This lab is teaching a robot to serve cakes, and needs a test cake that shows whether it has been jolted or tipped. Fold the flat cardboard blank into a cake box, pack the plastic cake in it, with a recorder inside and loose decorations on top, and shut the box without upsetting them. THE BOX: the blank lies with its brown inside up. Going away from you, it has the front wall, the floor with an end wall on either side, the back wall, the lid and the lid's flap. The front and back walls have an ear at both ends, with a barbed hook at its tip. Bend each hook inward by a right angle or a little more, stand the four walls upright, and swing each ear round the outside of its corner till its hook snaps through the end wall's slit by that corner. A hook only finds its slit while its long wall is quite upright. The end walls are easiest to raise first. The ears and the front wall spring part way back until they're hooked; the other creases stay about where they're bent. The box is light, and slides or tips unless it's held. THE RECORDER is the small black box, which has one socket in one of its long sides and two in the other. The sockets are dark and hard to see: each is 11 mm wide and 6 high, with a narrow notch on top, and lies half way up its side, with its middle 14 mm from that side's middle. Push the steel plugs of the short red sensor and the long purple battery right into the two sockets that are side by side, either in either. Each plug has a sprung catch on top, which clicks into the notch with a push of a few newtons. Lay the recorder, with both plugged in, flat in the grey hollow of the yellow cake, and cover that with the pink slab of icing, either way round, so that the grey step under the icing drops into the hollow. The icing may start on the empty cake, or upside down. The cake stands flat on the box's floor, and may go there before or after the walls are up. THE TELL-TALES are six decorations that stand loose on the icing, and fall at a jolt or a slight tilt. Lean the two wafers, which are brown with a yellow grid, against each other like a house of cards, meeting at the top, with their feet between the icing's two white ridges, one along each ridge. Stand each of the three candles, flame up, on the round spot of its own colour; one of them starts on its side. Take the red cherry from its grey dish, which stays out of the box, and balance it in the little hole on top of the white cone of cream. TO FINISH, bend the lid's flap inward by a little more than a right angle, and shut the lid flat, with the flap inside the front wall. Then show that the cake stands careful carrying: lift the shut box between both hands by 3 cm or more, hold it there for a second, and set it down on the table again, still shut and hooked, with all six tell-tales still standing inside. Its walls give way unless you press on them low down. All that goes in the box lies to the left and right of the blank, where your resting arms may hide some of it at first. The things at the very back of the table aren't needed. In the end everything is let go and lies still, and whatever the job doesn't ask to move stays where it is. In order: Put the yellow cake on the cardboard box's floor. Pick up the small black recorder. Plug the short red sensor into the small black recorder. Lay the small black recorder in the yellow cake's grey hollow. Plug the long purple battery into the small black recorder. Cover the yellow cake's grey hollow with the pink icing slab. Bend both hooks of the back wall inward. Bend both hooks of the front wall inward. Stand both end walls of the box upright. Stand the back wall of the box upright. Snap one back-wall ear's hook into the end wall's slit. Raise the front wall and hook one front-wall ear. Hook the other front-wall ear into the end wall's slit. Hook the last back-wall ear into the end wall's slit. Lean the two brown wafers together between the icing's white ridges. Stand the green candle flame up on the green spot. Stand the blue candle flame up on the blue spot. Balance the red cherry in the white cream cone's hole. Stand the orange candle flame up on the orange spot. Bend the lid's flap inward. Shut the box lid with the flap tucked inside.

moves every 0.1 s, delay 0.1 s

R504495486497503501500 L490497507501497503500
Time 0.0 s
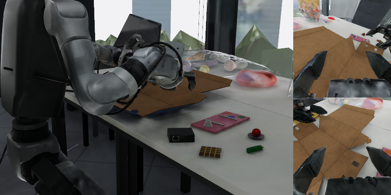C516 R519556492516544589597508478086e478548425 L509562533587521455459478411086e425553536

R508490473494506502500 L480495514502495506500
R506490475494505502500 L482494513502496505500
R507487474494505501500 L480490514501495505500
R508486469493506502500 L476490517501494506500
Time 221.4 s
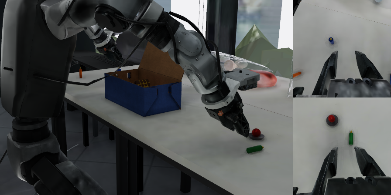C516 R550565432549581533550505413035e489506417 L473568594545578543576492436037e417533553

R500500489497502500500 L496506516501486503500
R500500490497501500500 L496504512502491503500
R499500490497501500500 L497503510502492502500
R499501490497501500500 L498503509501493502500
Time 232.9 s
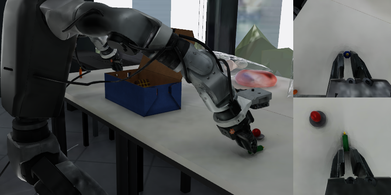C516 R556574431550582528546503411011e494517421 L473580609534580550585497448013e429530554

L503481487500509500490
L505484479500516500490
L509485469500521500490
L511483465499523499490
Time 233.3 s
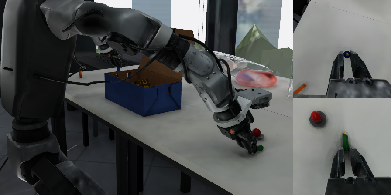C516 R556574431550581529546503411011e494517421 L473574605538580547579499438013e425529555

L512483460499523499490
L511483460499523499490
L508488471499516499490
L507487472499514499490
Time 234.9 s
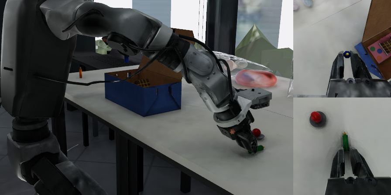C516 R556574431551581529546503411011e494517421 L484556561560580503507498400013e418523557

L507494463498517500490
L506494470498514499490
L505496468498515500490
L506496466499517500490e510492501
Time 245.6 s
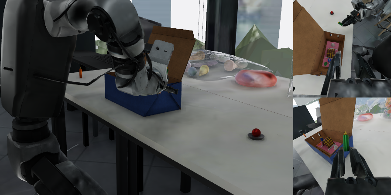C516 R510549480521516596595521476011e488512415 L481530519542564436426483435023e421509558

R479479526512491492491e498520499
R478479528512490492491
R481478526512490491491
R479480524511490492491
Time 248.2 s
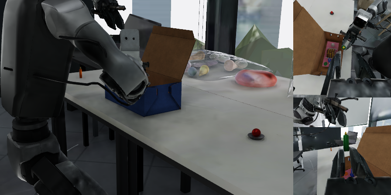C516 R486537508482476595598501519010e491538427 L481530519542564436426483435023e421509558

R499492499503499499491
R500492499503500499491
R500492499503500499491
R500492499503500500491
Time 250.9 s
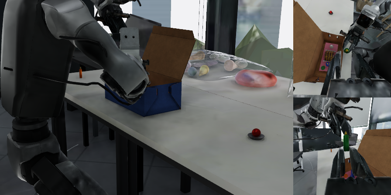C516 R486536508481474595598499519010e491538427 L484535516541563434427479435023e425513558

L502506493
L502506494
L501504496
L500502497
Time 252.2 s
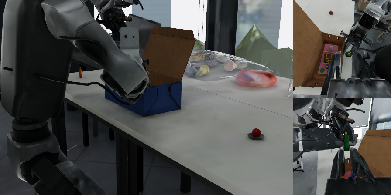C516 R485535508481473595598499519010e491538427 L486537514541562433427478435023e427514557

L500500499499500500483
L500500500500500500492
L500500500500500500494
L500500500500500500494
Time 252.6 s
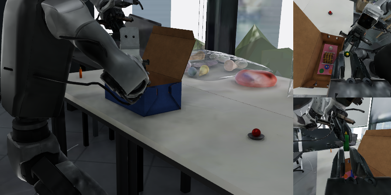C516 R486535508482474595598499519010e491538427 L485537514540562433427478436011e427514557

L500500500500500500494
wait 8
R500500500500500500516
R500500500500500500516
R500500500500500500513
hold
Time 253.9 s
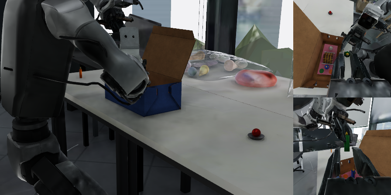C516 R485535508481473594598499519025e491538427 L485537514540562433427478436011e427514557

hold
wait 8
R501503492 L499499502
R503505484 L498497504
R505507478499501500500 L498496506
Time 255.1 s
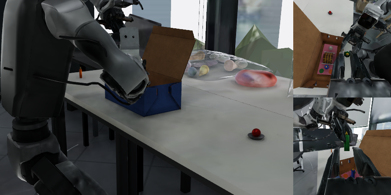C516 R485536507481473594598499520026e491537426 L485537514540562433427478436012e427514557

R507507478 L498495506
R514508478497505502500 L503504514506499500490
R521511477495508503500 L508514522511499501490
R527513477492511504500 L513524528515498502490
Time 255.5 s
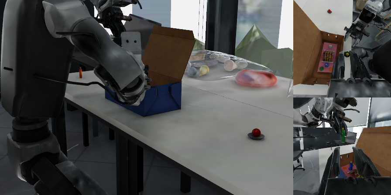C516 R488538499484476596599500517026e489534421 L484537516539564434426478436012e426513558

R529513477491512504500 L514529531517498502490
R526512481492511504500 L513525527515498502490
R527513480492512504500 L513525528515499502490
R530515478490513505500 L514527529516499502490
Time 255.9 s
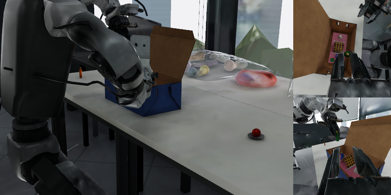C516 R496541492497485599600506504026e487527417 L488546525537576446428487432012e428513557

R528514478491512504500 L513524527515499501490
R529514478491512504507 L509524520511499501490
R531516476490513504507 L506524514508499500490
R528515477490512504500 L505521509505500500490
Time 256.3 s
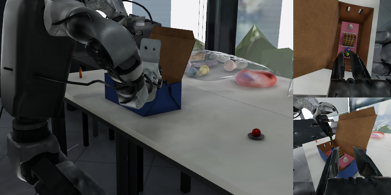C516 R505545485511495599599510490030e487522415 L491555533535584457429494430012e431514557

R529515476490512504500 L504522506504500499490
R530516474489513505500 L503525504
R528516476490512504500 L502522503
R528518475489513505505 L503511503
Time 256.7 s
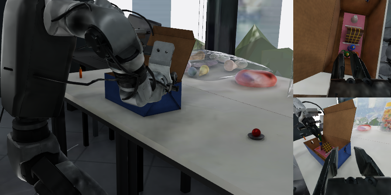C516 R514548478524506597596513475032e487518414 L491564534534585460429495430012e431518556

R531519473488513505505 L503502502
R528518474489512505500 L502499501
R528518473489512505500 L502499501
R531517471488513504500
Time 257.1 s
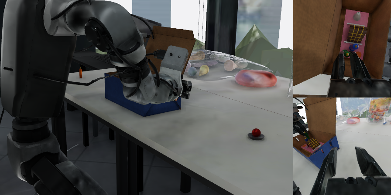C516 R522552472536518592591515461037e487515414 L492566535535585460430496429012e431519556

R528515473489512503500 L501499501
R529515473489513504505 L501499502
R532516471488514504505 L501499502
R530514472489513503500 L501499502
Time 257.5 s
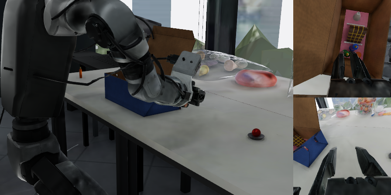C516 R530556466546529584584515449040e487513414 L492566535535585460430496429012e431519556

R531514470488513503500 L501499502
R533515469488514504500 L501499502
R530513471489512503500e499504499
R528512471490512503500
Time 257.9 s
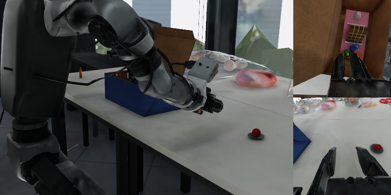C516 R540561459555541573576512436041e488513415 L492566535535585461429497429012e431519556

R526510473490511503500
R527507477491510501500
R521507479492509501500
R517506480493508501500
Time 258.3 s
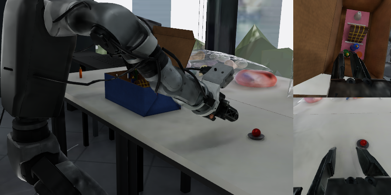C516 R547564454561549563568509427041e488515415 L492566535535585461429497429012e431519556

R515504482494507501500
R514504484495506501500
R512503485495505500500
R511502485495505500500
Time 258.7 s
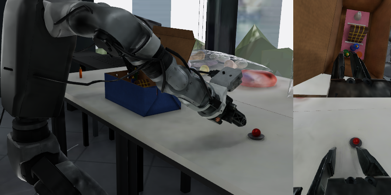C516 R551566451563553557563507423041e489517416 L492566535535585461429497429012e431519556

R511502485495505500500
R511502486496505500500
R510502487496504500500
R507501488497503500500
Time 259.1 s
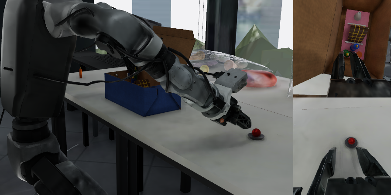C516 R553567449564556553561505421041e490517417 L492566535535585461429497429012e431519556

R505500490497503499500
R504500491498503499500
R503499492
R503499492
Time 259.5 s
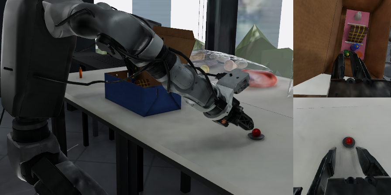C516 R554567448565556551560504420041e490518417 L492566535535585461429497429012e431519556

R503499492
R504499492
R503499493
R503499493
R503498493
R503498493
R503499492
R504498492
R504498492
R504499492
R503499492
R503498493
R504498492
R504498492
R504498492
R504498492
R504498492
R504498493
R504498492
R504498493
R504498493
R504498492
R503498493
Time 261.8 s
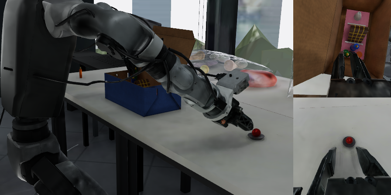C516 R554567448565556551559505420041e490518417 L492566535535585461429497429012e431519556

R503498493
R503498493
R504498492
R504498491
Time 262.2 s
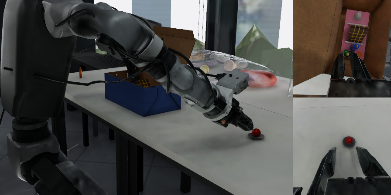C516 R554567448565556551559504420041e490518417 L492566535535585461429497429012e431519556

R503498493
R503499493
R504498493
R504498493
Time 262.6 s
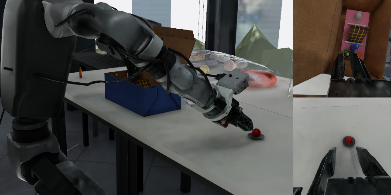C516 R554567448565557551559504420041e490518417 L492566535535585461429497429012e431519556

R504498494
R503498494
R503498494
R503498495
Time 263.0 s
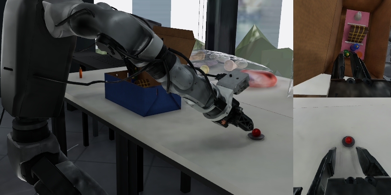C516 R554567448565557551559504420041e490518417 L492566535535585461429497429012e431519556

R503498494
R503498494
R503498495
R503498494
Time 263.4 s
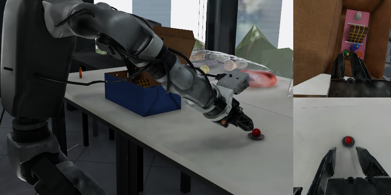C516 R554567448565557551559504420041e490518417 L492566535535585461429497429012e431519556

R503498494
R503498495
R503498494
R503498494
R503498495
R503498494
R503498494
R503498495
R503498494
R503498494
R503498495
R503498494
R503498494
R503498495
R503498494
R503498495
R503498495
R503498494
R503498495
R503498495
R503498494
R503498495
R503498495
R503498494
R503498495
R503498495
R503498494
R503498495
R503498495
R503498494
R503498495
R503498495
R503498494
R503498495
R503498495
R503498494
R503498495
R503498495
R503498494
R503498495
R503498495
R503498494
R503498495
R503498495
R503498494
R503498495
R503498495
R503498494
R503498495
R503498494
R503498495
R503498494
R503498494
R503498495
R503498494
R503498494
R503498495
R503498494
R503498494
R503498495
R503498494
R503498494
R503498495
R503498494
R503498495
R503498494
R503498495
R503498495
R503498494
R503498495
R503498495
R503498494
R503498494
R503498494
R503498494
R503498494
R503498494
R503498494
R503498494
R503498495
R502499497
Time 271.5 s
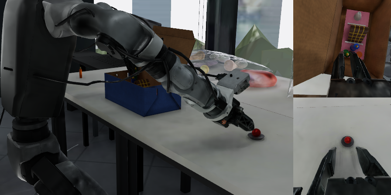C516 R554567447565557550559503419041e490518417 L492566535535585461429497429012e431519556

R502499498
R501499498
hold
hold
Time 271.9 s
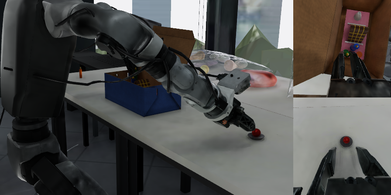C516 R555567447566557549558503419041e490518417 L492566535535585461429497429012e431519556

R507504503500498500500 L500506499
R513508506500496500500 L500512499
R515511505499496500500 L500514499
R509513501498497501500 L501512500
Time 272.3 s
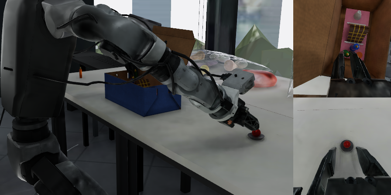C516 R558568449565555552561504421041e491521418 L492568535535585461429497429012e431520556

R507511500 L501508501
R506508502 L500507501
R505508503 L500506501
R504507504 L500505500
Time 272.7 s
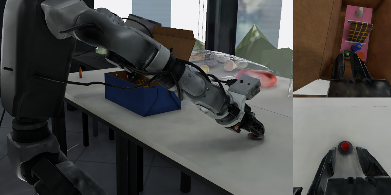C516 R561571449564556553562503422041e493525422 L492571535536585461429497429012e431522556

R504507505 L500505500
R505507505 L500505500
R503506504 L500505500
R501504502 L500503500
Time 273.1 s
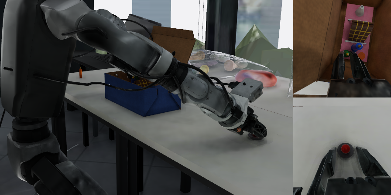C516 R562572451564556553562503421041e495527424 L492571535536585461429497429012e431522556

R499503502 L499503500
R499502503 L499503500
R499502504 L499503500
R499502504 L499503500
R499502504 L499503500
R499502504 L499503500
R499502504 L499503500
R499502504 L499503500
R499502504 L498503500
R499502504 L498503500
R499502504 L498502500
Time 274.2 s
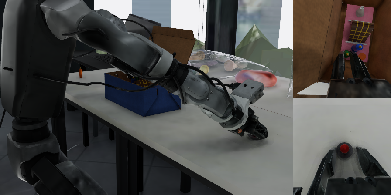C516 R563573450564556552562503421041e495528424 L492571535536585461429498430012e431522556

R499501502 L498503501
L498503501
L498503501
L498503501
R500500501500499500469 L498503501500499501514
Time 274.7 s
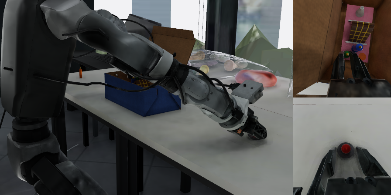C516 R563573451564556553562503422041e495528425 L493571535536585461429498430012e431522556

R500500501500499500469 L498503501500499501509
R501500500500500500481 L498502500500499501505
R500500500500500500491 L501498500
R500500500500500500492 L501498499
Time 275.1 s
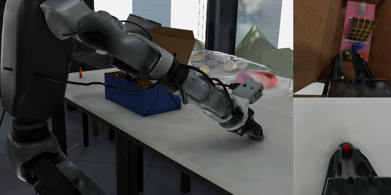C516 R563573451563557553563503422019e495528425 L492573535536585462430497429020e431523556

R500500500500500500492 L501497499
L501497499
L501497500
L501497500
L501497500
L501497499
L501497500
L501497500
L501497500
L501497500
L501497500
L501497500
L501497499
L501497500
L501498500
L501498500
L501498500
L501498500
L501498500
L501498500
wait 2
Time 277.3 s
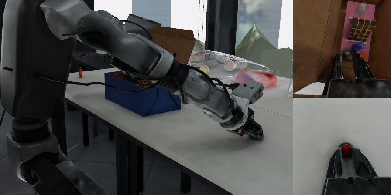C516 R563573451563557553563503422019e495528425 L492573535536585462430498429020e431522556

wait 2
R499492501 L499495501
R498483502500499500490 L498489501
R490479511499493501490 L497485501
R483480519498489501490 L496484500
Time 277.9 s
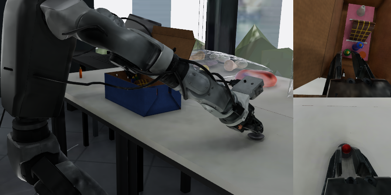C516 R562570451563557553564501423019e495525423 L492570536537585462430499429020e431521556

R476481525497486501490 L495479501
R471483529497484502490 L495474502
R476486525497486502490 L495477502
R475488526497486502490 L493483504499498501500
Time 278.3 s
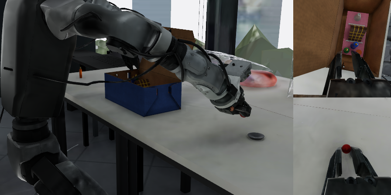C516 R555563458553560560575500434019e493517420 L491562537537585463430499429020e429517557

R474485527497486501490 L490486508499497501500
R473485527497486501490 L490487509499496501500
R472485529497486501490 L488493513499493501500
R472485529497485501490 L484500517499491501500
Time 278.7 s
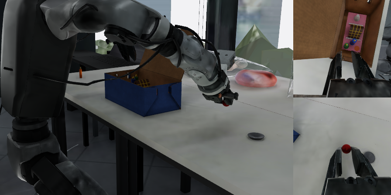C516 R547559466542564565585499447019e492512419 L488556541538585464433499426020e426513557

R472485528497485501490 L482503520499490501500
R472486528497485500490 L481505523499488500500
R471486528497486500490 L479505526499487499500
R471487528497486501490 L477505528499486500500
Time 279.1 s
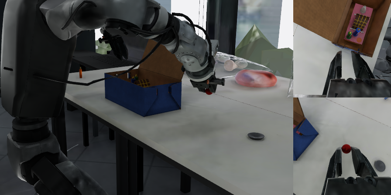C516 R537554476529567568592498462019e492508419 L481557549542586469444497417020e418512557

R471487527497486501490 L478504528499486499500
R471488527496486501490 L478504529499486499500
R469490528496485501490 L476505530499486499500
R480494519498490500490 L486503520500490499500
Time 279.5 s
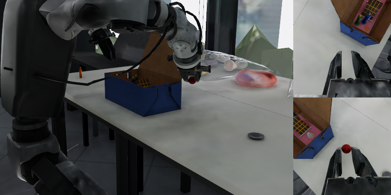C516 R528550485517570569597498477019e493508420 L471559559546586477459497409020e408509556

R480495517498490500490 L485504521500490499505
R477493521498488501490 L481505525499488499505
R472490527497485501490 L474507533499485500500
R473492525496485501490 L475507533499484500500
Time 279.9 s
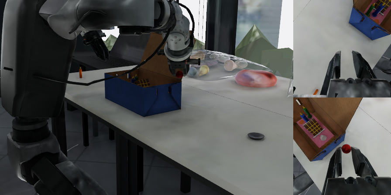C516 R521547492507572569600499491019e496509424 L465560567549585483471498404024e403505554

R473494523496486501490 L473508534500483500500
R474495522496486500490 L472509533500484500500
R474497521496486501490e514510523 L472509533500483500505
R476498520496486501490e513509525 L471509533500482500505
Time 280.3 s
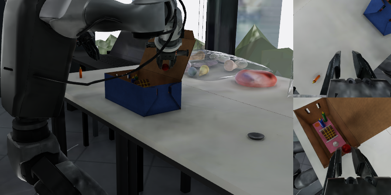C516 R512545501494575566600500508019e501511430 L456562578552585492489498401025e401503552

R480497518497488500490 L472508531500483501500
R487503514498491499490 L471509531500482501500
R491513510498493500490 L469509533499480501500
R494513507499495500490 L473509526499483501500
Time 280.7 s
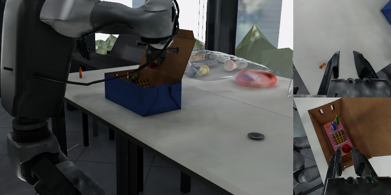C516 R505546507484578561597502522019e504514437 L448565588553585502508498400028e400503551

R497518505500497499490 L475509524500483501500
R498521504 L476509521500483502500
R499521504 L476509521499483502500
R500511505 L477509518499484502500
